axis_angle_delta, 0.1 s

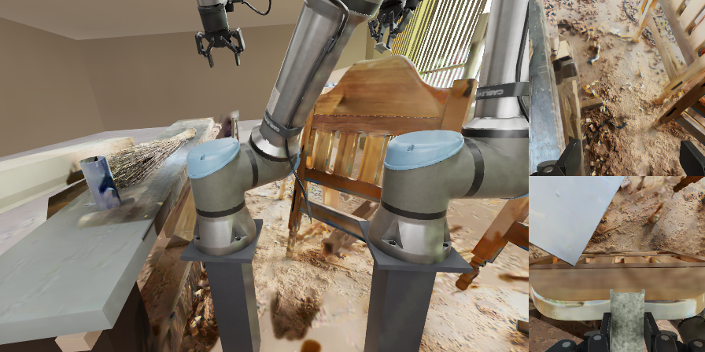R 462 -263 238, -20 18 -96, -70 -72 1, 31. L 373 266 212, 49 2 -87, -1 -100 -3, 88. Camera -460 18 115, 93 16 -34, 14 -99 -7

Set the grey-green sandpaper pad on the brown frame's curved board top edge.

right position: -0.7 0.6 -1.5; rotation: -0.29 0.38 -0.88 0.2; gripper: 0.0
